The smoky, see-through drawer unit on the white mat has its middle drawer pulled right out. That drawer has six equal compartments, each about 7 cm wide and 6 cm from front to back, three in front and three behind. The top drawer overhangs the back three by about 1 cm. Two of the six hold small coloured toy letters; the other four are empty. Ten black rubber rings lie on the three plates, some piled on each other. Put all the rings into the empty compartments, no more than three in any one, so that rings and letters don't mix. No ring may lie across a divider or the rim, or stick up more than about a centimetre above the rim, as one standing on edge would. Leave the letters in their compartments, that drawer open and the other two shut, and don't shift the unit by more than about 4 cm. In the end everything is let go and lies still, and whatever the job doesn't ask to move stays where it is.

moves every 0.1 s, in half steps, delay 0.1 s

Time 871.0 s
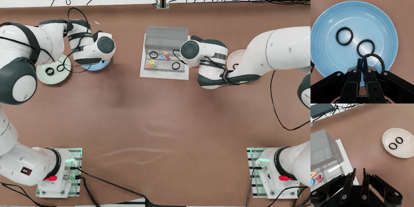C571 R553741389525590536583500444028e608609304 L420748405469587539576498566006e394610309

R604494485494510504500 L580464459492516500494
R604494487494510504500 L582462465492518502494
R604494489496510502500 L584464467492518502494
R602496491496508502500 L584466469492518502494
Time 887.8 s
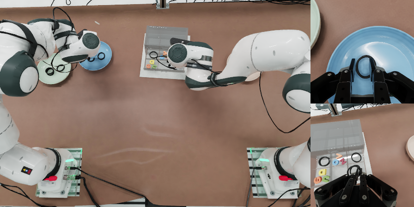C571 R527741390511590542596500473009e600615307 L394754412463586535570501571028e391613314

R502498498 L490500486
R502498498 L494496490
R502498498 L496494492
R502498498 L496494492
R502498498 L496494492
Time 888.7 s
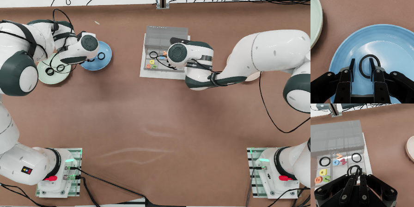C571 R527741390511590542596500473009e600615307 L393755410463586535570501572028e390612314

R502502496 L498490496
R504502498 L498490496
R504502498 L498490496
R502502498 L498492496
L500492498
L500492498
L500494498
L500494498
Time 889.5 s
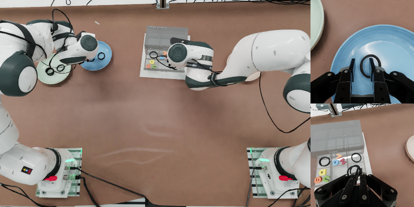C571 R527741390512590541596500473009e600615307 L393754410463586535570500572028e390612314

L500494498
L500494498
L500494498
L500494498
L500496498
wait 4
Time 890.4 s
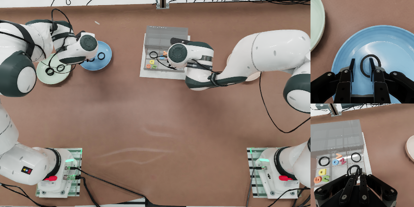C571 R527741390512590542596500473009e600615307 L393754410464586535570500572028e390612313

R500506502 L500508500
R500512504 L500514500
R498518506 L500520500
R498524508 L500526502
R496524510 L500526504
R496528512 L502528506
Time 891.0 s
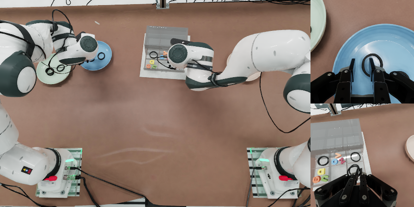C571 R528742389512590541596499473009e600615307 L392755409463586535570501572028e390612314

R494532514 L502530508
R494530516 L504530508
R492528516 L504526508
R492526518 L504524510
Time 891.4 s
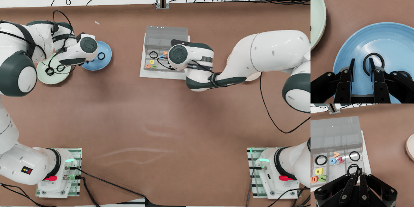C571 R528744389512591540596499473009e600616307 L392756408463586535570501572028e390612314

R490522518 L504520512
R490518518 L504520512
R490516518 L504520512
R490516518 L504520512
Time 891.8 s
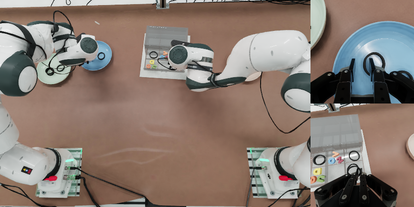C571 R529745389512591540596499473009e600616308 L392756408463586535570501572028e390612314

R490516518 L504520512
R490516518 L504520512
R490514518 L504518512
R490510516 L504512514
R492504512 L504506512
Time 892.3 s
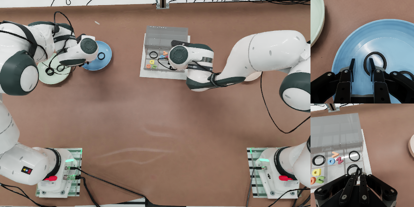C571 R528746390511591540596500473009e599617309 L392758408464587534570501572028e391613315

R492500508 L504500510
R492498506 L502500504
R494498506
R494498506
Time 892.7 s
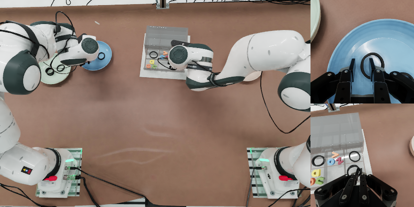C571 R528747391511591540596500473009e599618309 L392759410464586535570500572028e391614316

R494498506
R494498506
R494498506
R494498504
R496500502
hold
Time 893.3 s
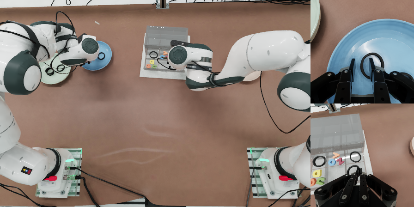C571 R527747391511590541596501473009e599618309 L393759410464586535570500572028e391614316

hold
hold
hold
hold
R502498500500500498514 L498498500500500500472
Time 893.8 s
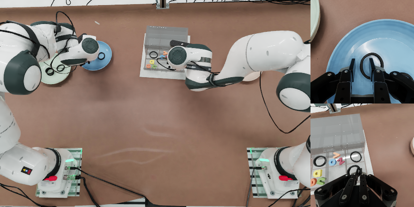C571 R527747391511590542596501473009e598618309 L393759410464586535570500572028e391614316

R502498500500500498509 L498500500500500500472
R502498500498500498509 L498500500500500500475
L500500500500500500491
R500488494 L500500498500500500494
